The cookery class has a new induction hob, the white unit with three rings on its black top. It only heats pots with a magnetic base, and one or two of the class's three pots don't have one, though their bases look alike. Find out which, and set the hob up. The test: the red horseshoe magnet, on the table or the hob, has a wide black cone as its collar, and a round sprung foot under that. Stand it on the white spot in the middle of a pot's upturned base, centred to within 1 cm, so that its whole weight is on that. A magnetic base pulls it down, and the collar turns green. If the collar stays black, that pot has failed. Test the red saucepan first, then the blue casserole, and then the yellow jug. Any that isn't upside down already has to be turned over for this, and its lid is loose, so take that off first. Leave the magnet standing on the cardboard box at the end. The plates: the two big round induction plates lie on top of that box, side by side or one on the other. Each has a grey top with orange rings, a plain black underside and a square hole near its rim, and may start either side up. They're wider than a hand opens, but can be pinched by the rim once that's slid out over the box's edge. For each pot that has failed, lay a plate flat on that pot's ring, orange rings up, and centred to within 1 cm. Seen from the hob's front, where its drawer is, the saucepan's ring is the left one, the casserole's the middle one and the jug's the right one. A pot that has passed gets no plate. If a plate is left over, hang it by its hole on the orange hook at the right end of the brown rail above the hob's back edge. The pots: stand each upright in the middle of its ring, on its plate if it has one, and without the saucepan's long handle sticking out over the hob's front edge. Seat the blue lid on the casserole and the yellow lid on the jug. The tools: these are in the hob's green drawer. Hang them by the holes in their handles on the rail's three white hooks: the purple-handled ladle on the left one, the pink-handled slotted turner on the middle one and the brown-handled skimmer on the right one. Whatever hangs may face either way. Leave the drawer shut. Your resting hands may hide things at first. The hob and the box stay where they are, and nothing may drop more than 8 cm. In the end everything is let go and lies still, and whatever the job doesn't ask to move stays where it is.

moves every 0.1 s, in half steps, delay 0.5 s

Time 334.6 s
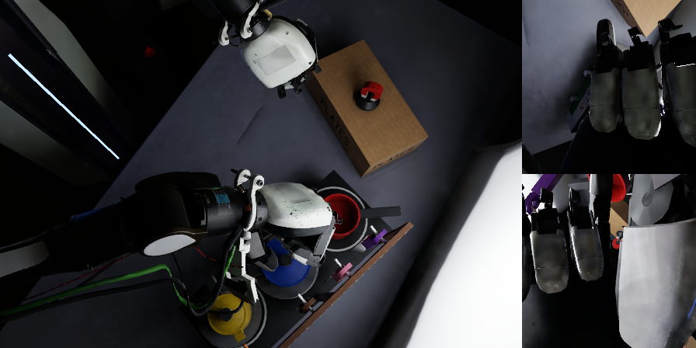C574 R511658263490599503409492460030 L510656351477594525565534432091

R425498473497520506505
R445498478497514504505
R445498478497514504525
R437498476497518506525
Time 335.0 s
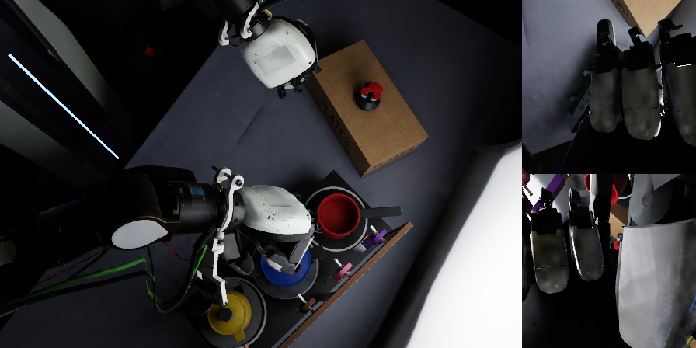C574 R502655261487599504405489469030 L510656351477594525565534432091

R427500475497520508519
R446500480497514506512
R446498480497514504528
R436498478499518504526
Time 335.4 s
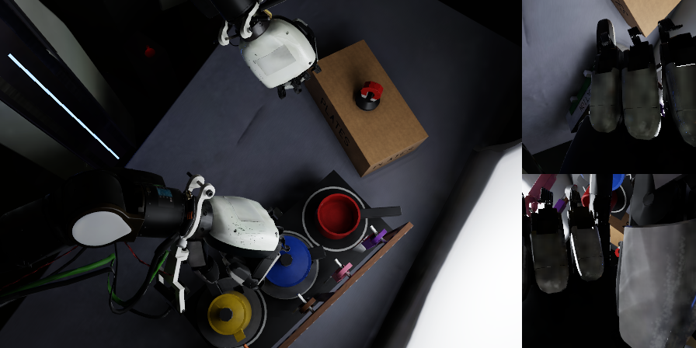C574 R490655257484599505403485481034 L510656351477594525565534432091

R425500475499520506519
R445498478497516506512
R445498478497516504524
R436498478499518504522
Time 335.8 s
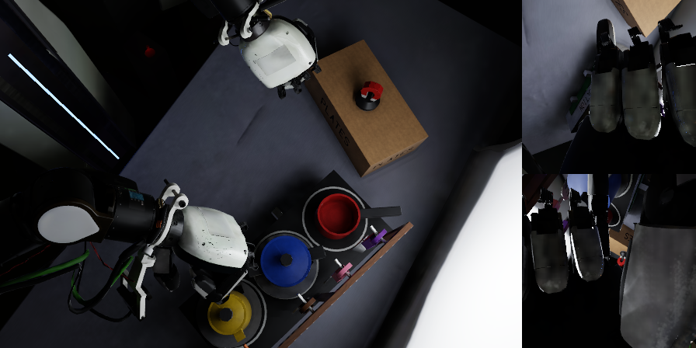C574 R479655254480598506402481491051 L510656351477594525565534432091

R427500477499520506517
R445500478499516506511
R446500480499516504507
R436500478499518504505
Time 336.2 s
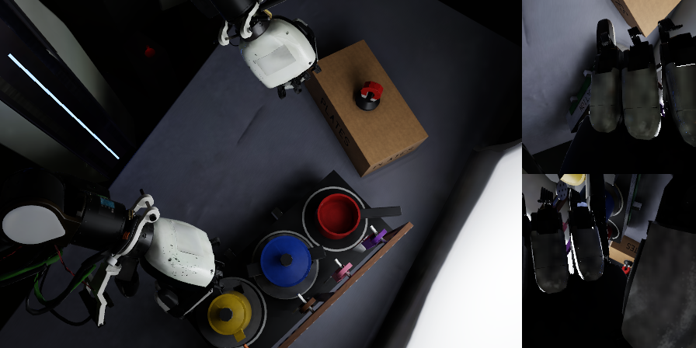C574 R467655250477597507403477504074 L510656351477594525565534432091

R425500475497522508500
R444500480499516506500
R446500480499516504500
R444500482499516504500
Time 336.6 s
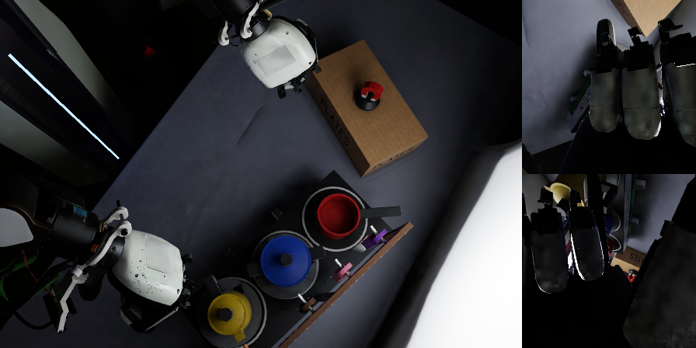C574 R456656246474596509405473514089 L510656351477594525565534432091

R442502481499518506500
R452502483499516504500
R466500487498510502500
R473498490498508500500
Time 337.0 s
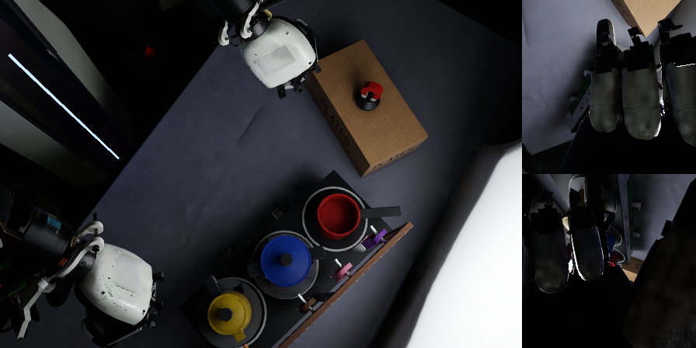C574 R444656242472595512408469525090 L510656351477594525565534432091

R477498493500506500500
R479500493500506500500
R481500493500506502500
R483500493500506502500
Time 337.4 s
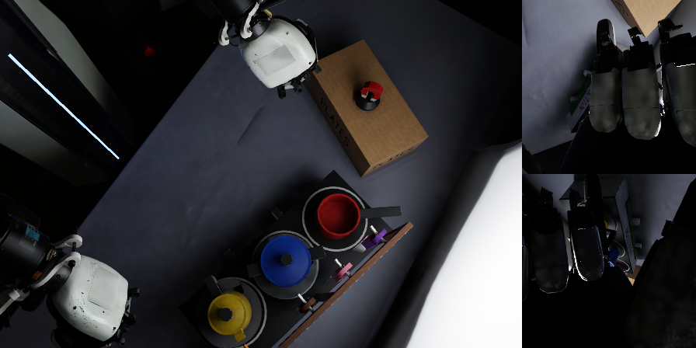C574 R436656240469594514412466533090 L510656351477594525565534432091

R485500494
R484500496500504500500
R486498496
R492498497
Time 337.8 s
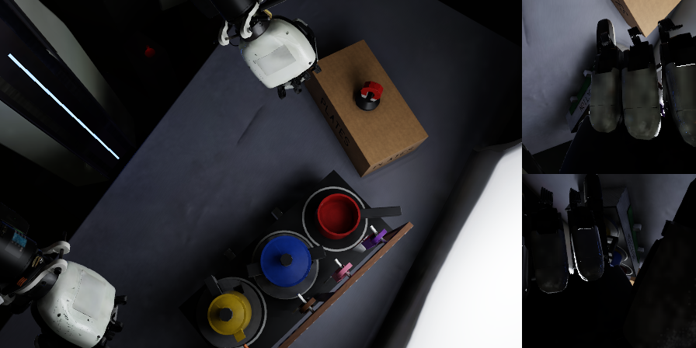C574 R431656238469594515414466538090 L510656351477594525565534432091

hold
hold
hold
hold
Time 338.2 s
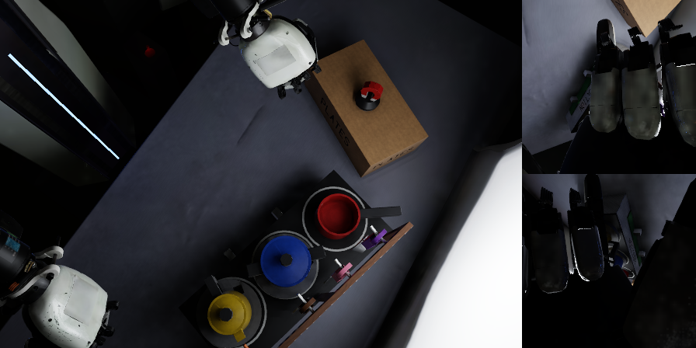C574 R428657237469594516415465540090 L510656351477594525565534432091

hold
hold
hold
hold
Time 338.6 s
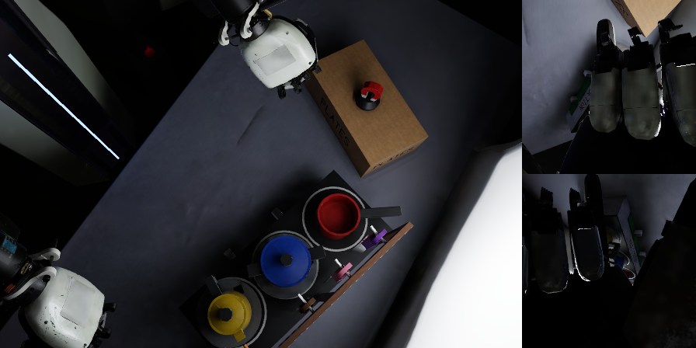C574 R427656237469594516416465541090 L510656351477594525565534432091

hold
hold
hold
hold
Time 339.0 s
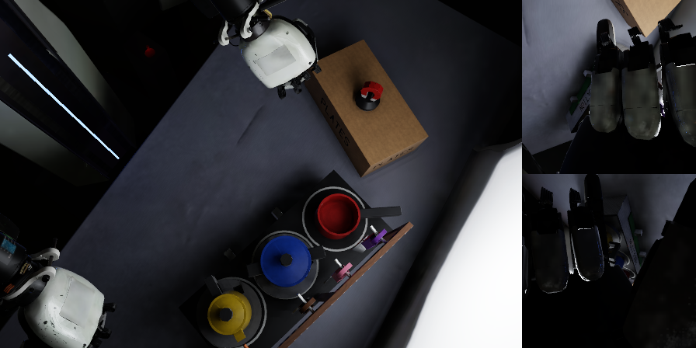C574 R427656237469594516415465541090 L510656351477594525565534432091

hold
hold
hold
hold
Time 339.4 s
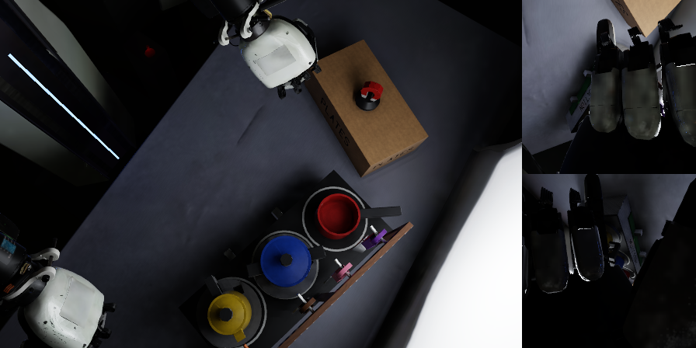C574 R427656237469594516415465541090 L510656351477594525565534432091

done
